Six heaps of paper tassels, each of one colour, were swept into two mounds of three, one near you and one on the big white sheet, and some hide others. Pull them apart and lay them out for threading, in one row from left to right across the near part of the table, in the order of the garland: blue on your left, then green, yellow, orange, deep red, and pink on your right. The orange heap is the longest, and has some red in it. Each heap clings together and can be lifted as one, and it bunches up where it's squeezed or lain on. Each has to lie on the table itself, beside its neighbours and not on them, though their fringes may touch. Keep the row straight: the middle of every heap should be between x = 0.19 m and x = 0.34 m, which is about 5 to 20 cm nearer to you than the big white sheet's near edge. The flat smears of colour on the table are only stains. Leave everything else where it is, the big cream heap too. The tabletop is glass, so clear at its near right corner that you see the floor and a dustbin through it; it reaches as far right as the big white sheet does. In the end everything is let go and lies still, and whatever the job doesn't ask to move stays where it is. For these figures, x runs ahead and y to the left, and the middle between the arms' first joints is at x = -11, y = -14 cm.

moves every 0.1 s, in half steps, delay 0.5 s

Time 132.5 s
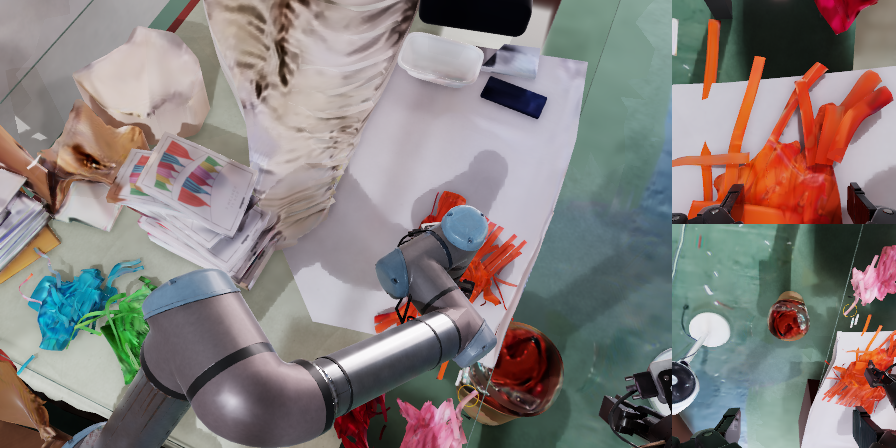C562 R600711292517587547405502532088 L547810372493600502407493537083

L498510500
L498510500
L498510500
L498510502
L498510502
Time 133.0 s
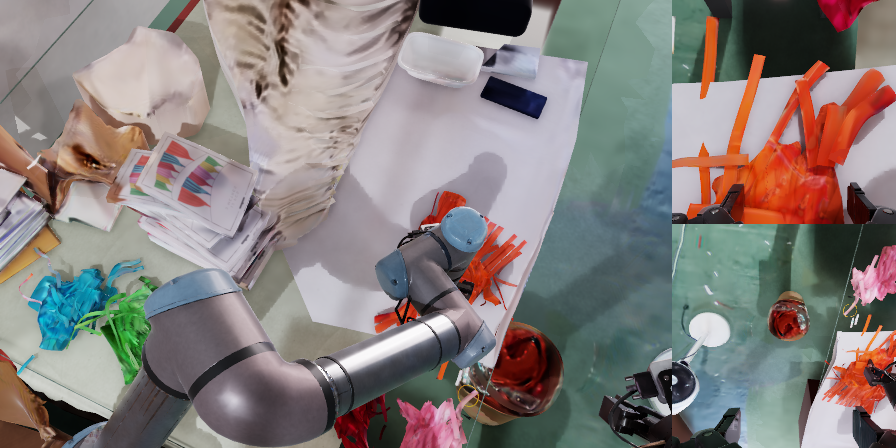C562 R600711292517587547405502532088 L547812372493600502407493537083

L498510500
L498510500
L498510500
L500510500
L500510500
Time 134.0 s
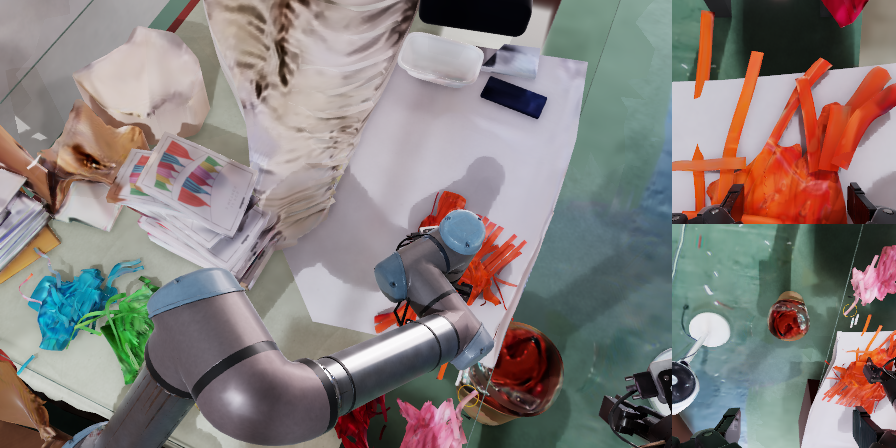C562 R600711292517587547405502532088 L546814372493600502407493537083

L498508500
L498508500
L498508502
L500508502
L500508502
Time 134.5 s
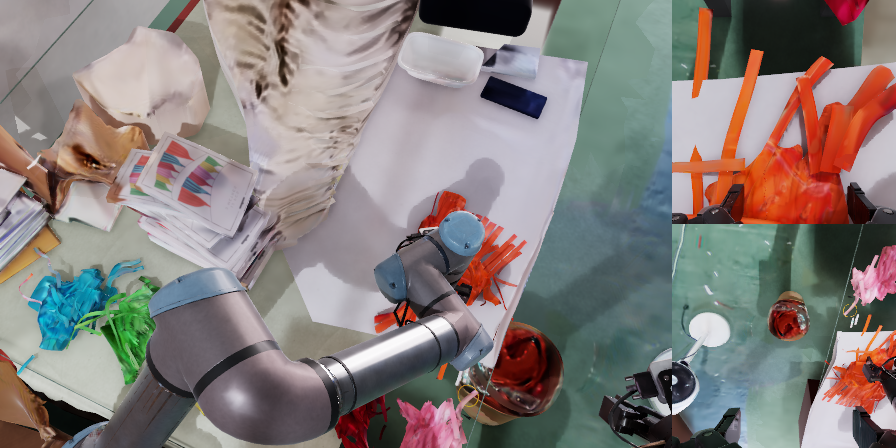C562 R600711292517587547405502532088 L546815372493600502407493537083

L500508500
L500508500
L500500500
hold
hold
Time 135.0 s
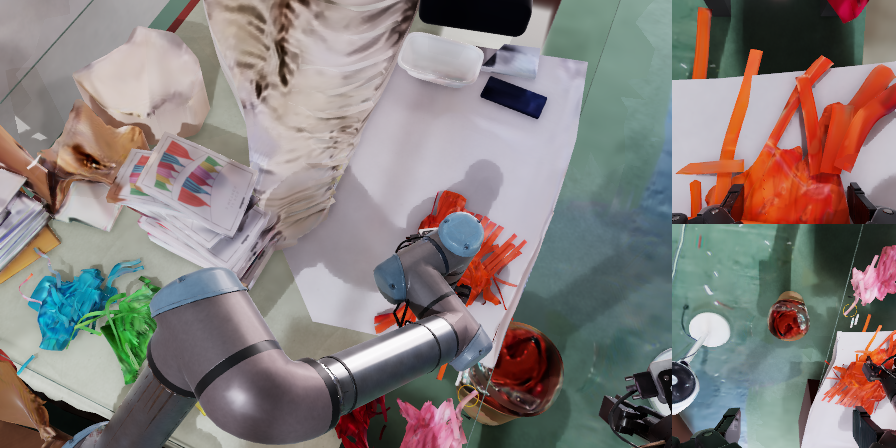C562 R600711292517587547405502532088 L546816372493600502407493537083

L498496500
L498494500
L498494500
L498490496500508500500
L498484492500516500500
L499486490500518500500
L499490490500518500500
L499494490500514500500
L498496492500512500500
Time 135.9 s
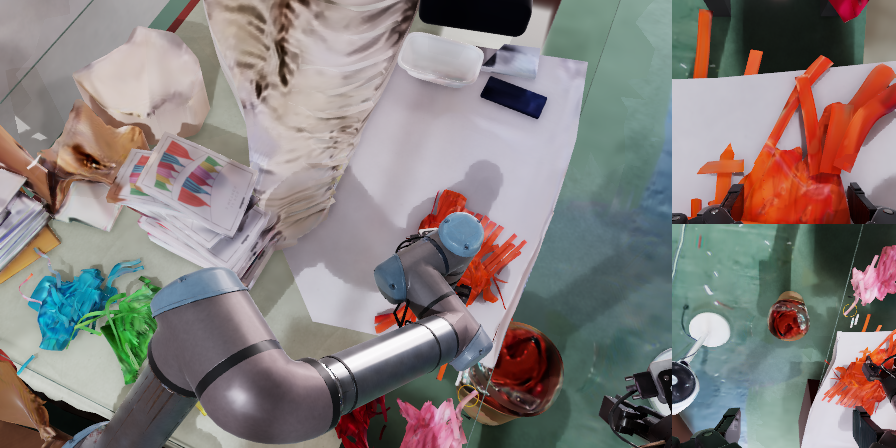C562 R600711292517587547405502532088 L546816372493600502407493537083

L500498492500510500500
L500498492500510500500
L500498492500510500500
L500498492500510500500
L500500492500510500500
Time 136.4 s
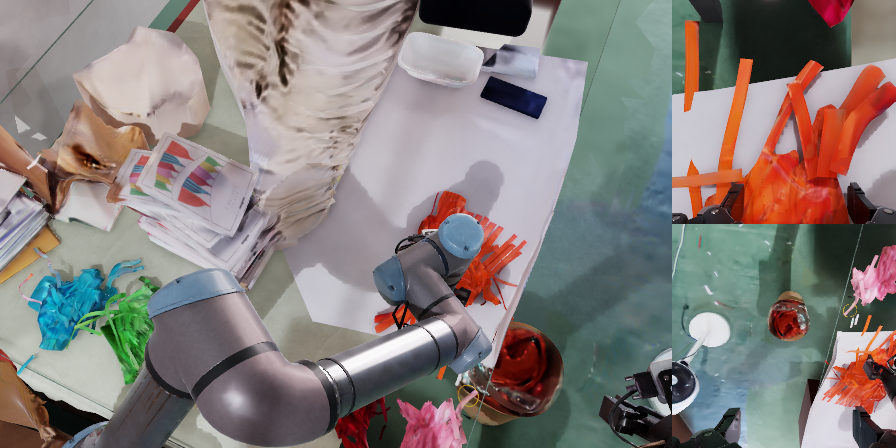C562 R600711292517587547405502532088 L546815371493600502411493544083

L500500492500510500500
L500500492500508500500
L500498494500506500460
L500498496500504500460
L500496498500502498460
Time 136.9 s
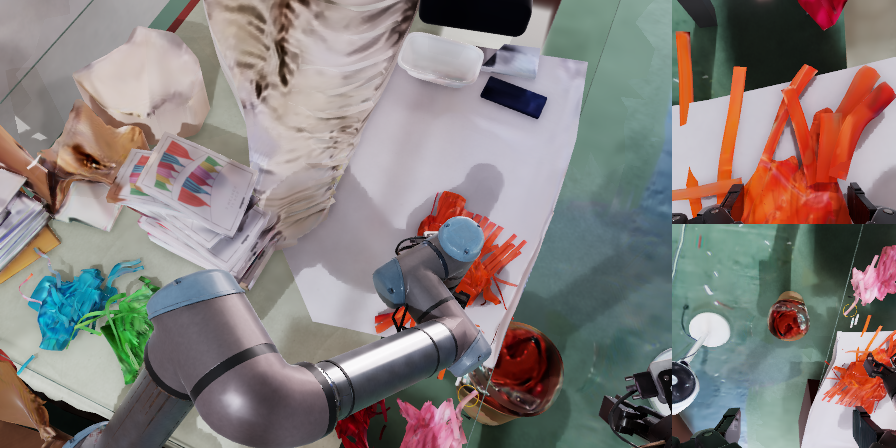C562 R600711292517587547405502532088 L545815370493600502413493549083

L500496498
L498498500500502500460
L498500498500500500460
L498500498498500500460
L498500498498500500460
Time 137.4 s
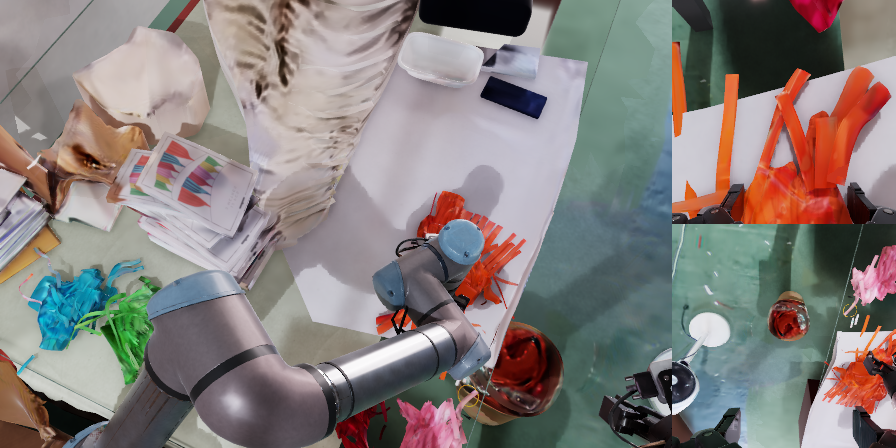C562 R600711292517587547405502532088 L546816369493600502415493552074

hold
hold
hold
hold
hold
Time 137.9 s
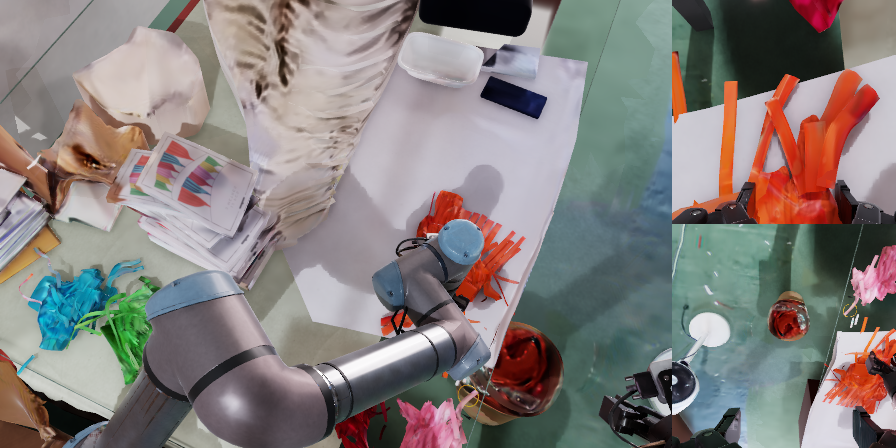C562 R600711292517587547405502532088 L546815369493600502415493552066

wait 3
L481460487
L463420476
L446380465
L436354457
L448382465
L463416474
L479452483
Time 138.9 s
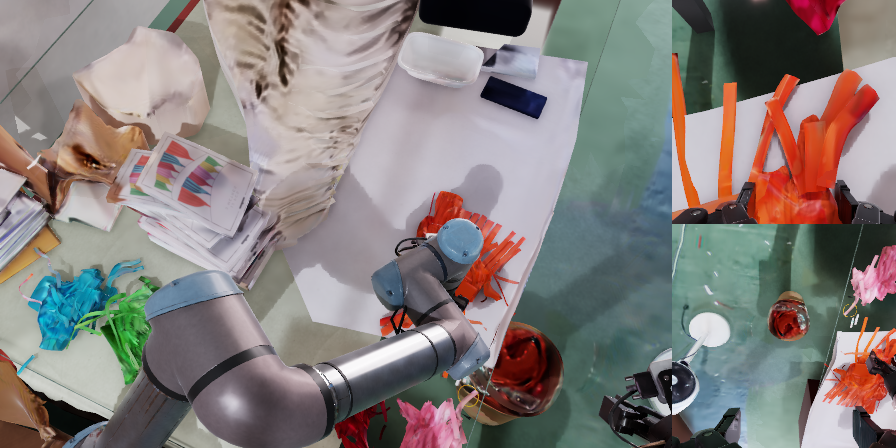C562 R600711292517587547405502532088 L544813368493600502415493552066

L488474491
L496488496
hold
L504506502
L504510502
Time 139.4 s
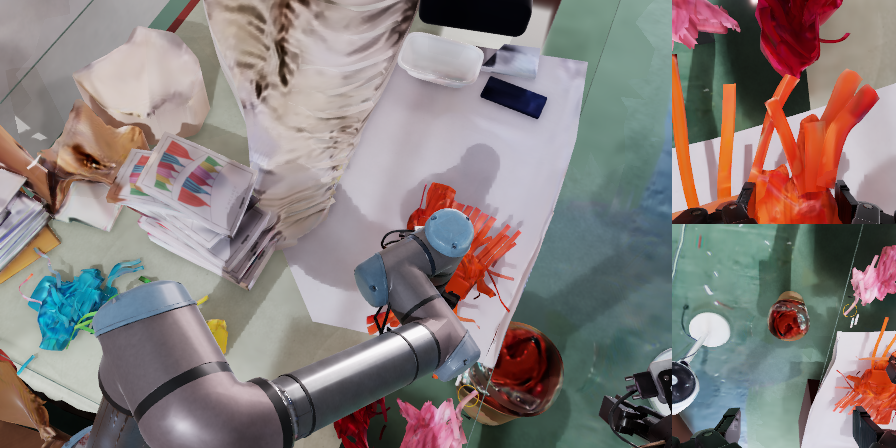C562 R600711292517587547405502532088 L537797363493600502415493552066

L504510504
L504510504
L504508502
L502504502
hold
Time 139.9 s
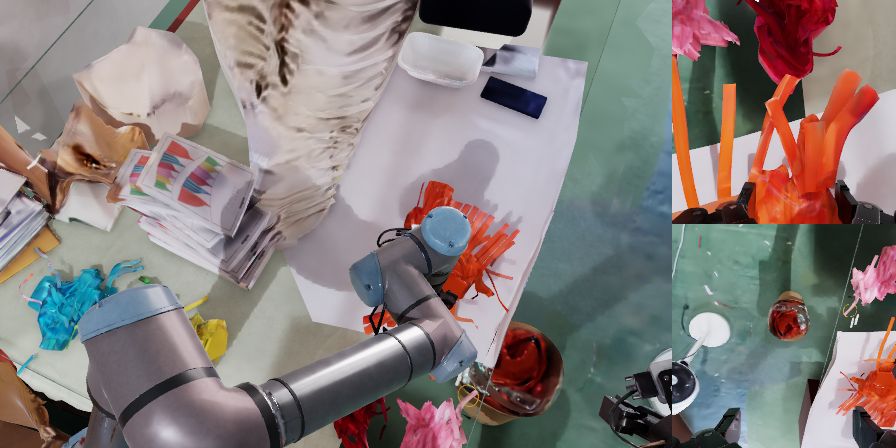C562 R600711292517587547405502532088 L536794362493600502415494552066

hold
hold
hold
hold
hold
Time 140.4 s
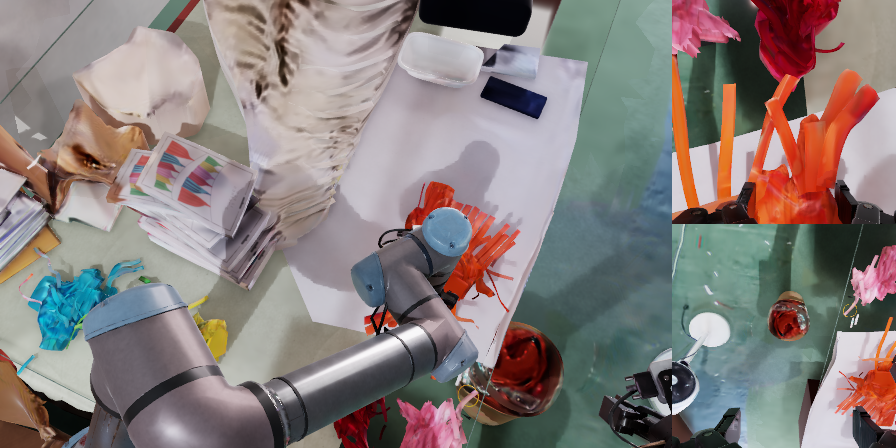C562 R600711292517587547405502532088 L536795363493600502415494552066

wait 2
L494494496
L475490481
L448482459500498500490
L413476434500496500490
L376472408500492500490
L342474382500490500490
L311482362500490500490
L285494347500488500490
L330502379500492500490
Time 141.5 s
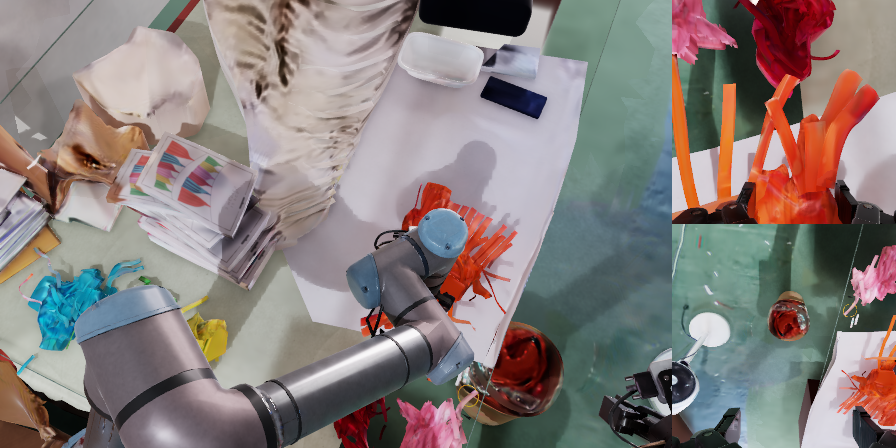C562 R600711292517587547405502532088 L532794360493600502415493552066

L318518377500492500490
L310534374500490500490
L292550365500490500490
L335546394500492500490
L335558396500492500490
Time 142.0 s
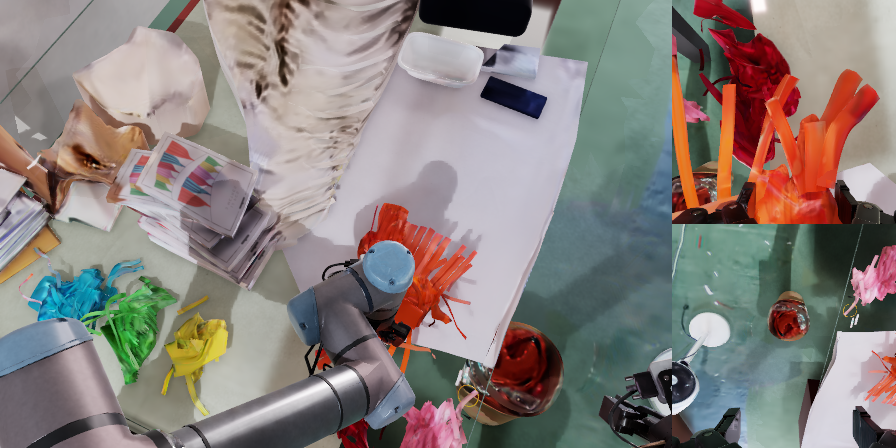C562 R600711292517587547405502532088 L506790341493600501412493547066

L343566402500492500490
L348570406500492500490
L364570417500494500490
L395558437
L432540459
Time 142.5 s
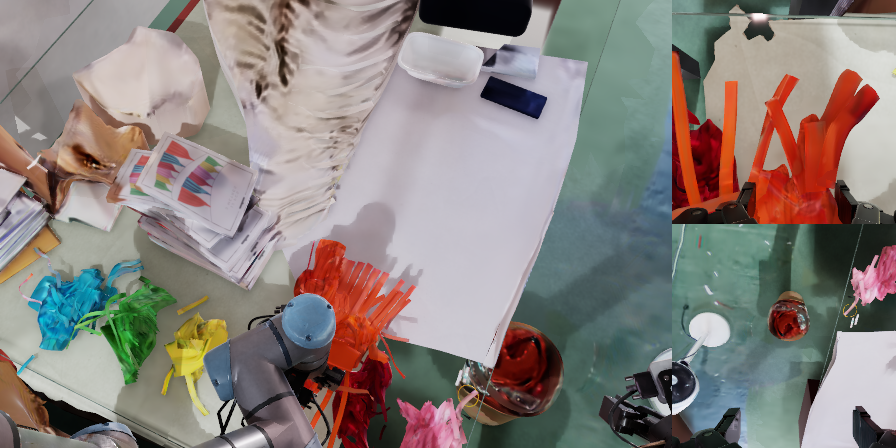C562 R600711292517587547405502532088 L479795324493600501410493543066

L461524476
L481514487
L492506494
L496504496
hold
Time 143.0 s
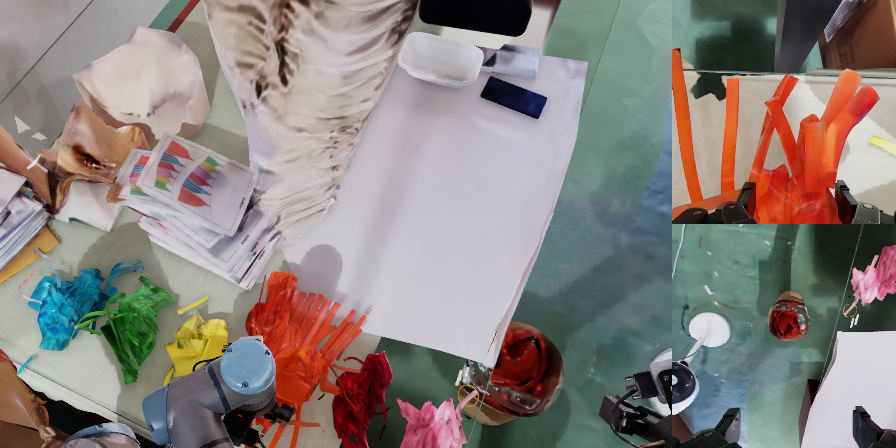C562 R600711292517587547405502532088 L459804312493600501409493540066

hold
hold
hold
hold
L506510500
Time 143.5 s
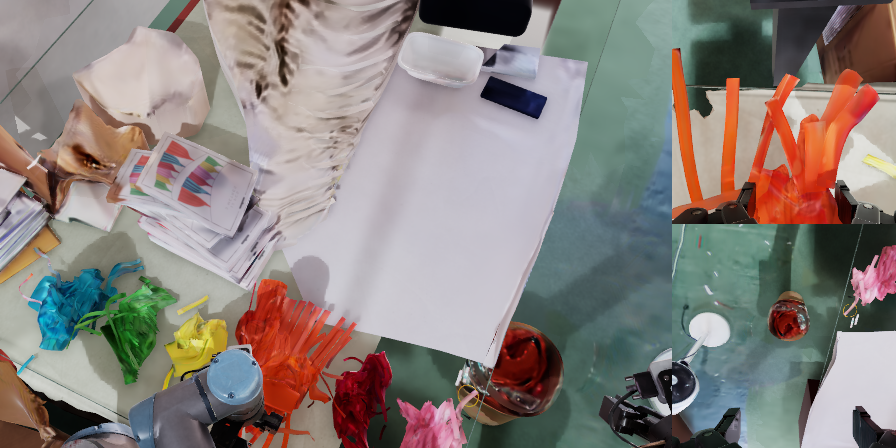C562 R600711292517587547405502532088 L456806310493600501409493540066

L512520499
L516528497
L514538497500498500490
L512542497
L510544497
L506534496500498500522
L504524498500500500522
L502514498500500500522
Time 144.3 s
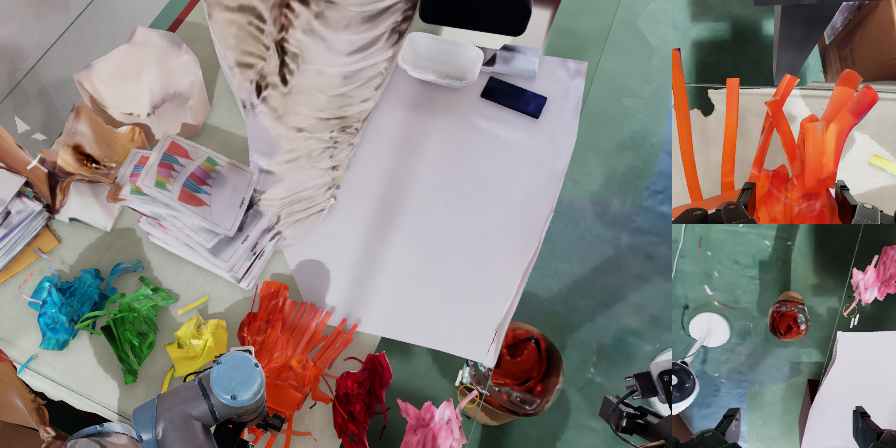C562 R600711292517587547405502532088 L458808310493600501409493540066

L500506500500500502522
L500504500500500502521
L498502500500500502506
hold
hold
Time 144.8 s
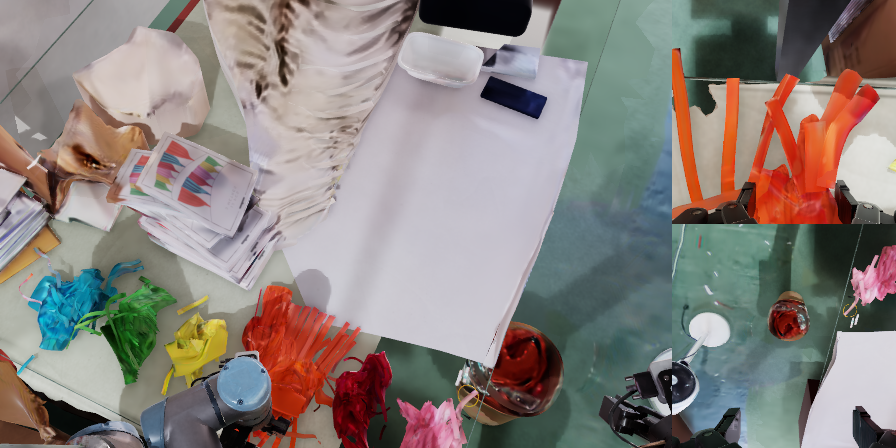C562 R600711292517587547405502532088 L459813309493600501408494540066

hold
hold
hold
hold
hold
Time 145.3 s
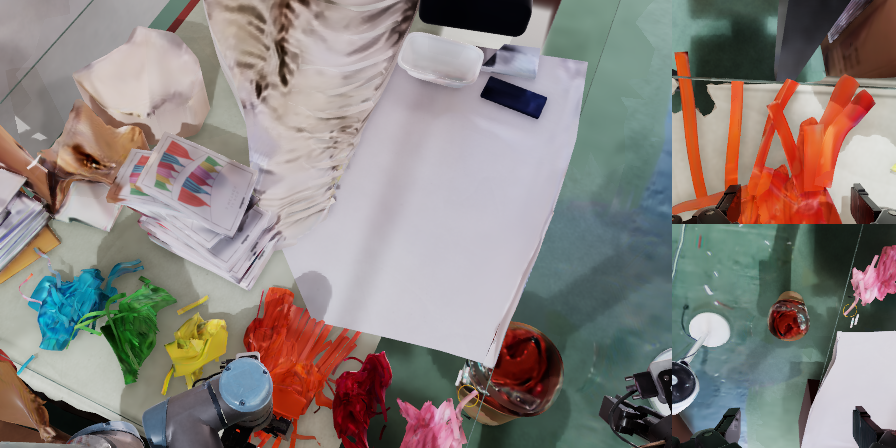C562 R600711292517587547405502532088 L459814309492600501408493540087

L504452498
L508404498
L508360498
L506332498
L502316498
L498356498
L496354498
L496350498
L498334498
L498368498
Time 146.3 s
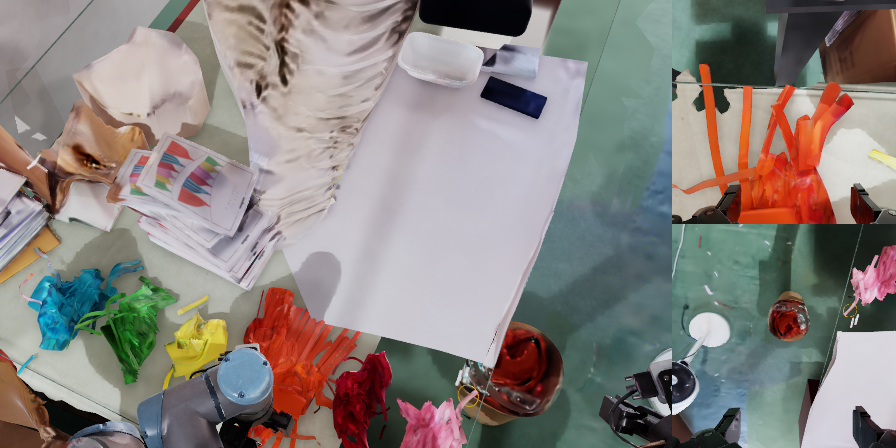C562 R600711292517587547405502532088 L460797309492600501408493540087

L498406498
L498446498
L498472498
L500488500
L500496500
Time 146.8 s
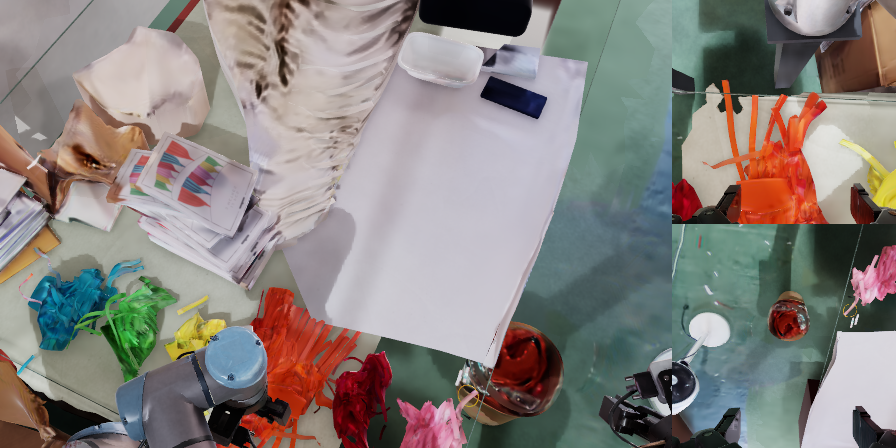C562 R600711292517587547405502532088 L460774309493600501408493540087

hold
hold
L500504500
L500504500
L500504500
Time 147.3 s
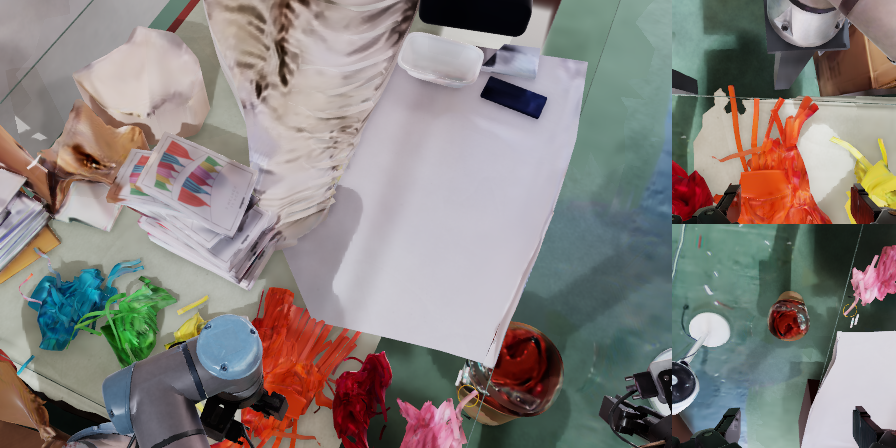C562 R600711292517587547405502532088 L460766309493600501408493540087

hold
hold
hold
hold
hold
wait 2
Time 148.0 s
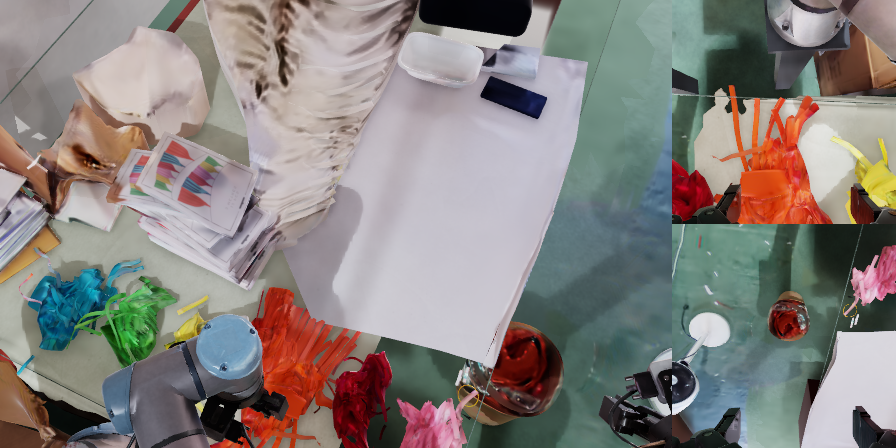C562 R600711292517587547405502532088 L460767309493600501408493540087

hold
hold
hold
hold
hold
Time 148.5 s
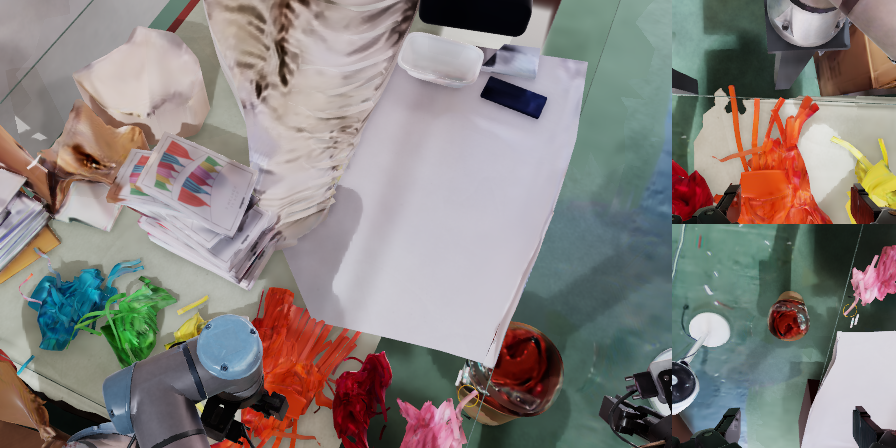C562 R600711292517587547405502532088 L460767309493600501408493540087

hold
hold
hold
hold
hold
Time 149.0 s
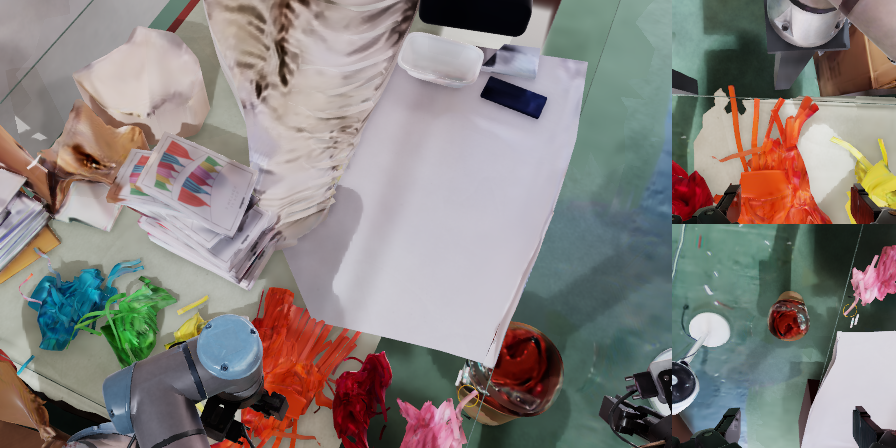C562 R600711292517587547405502532088 L460767309493600501408493540087

done
